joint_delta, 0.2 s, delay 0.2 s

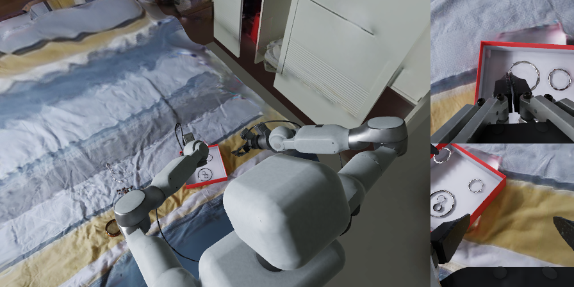R joints 4 9 -68 108 88 -20 14, 501 -330 132, 59 17 -79, 27 -96 0, 100. L joints -7 -88 66 -63 -119 23 -53, 615 -124 71, 46 -12 -88, -23 -97 1, 2. Camera -45 176 1228, 47 -32 -82, -56 -83 0

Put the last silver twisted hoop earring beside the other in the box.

R500500500500500500500501 L501495502502504501499498
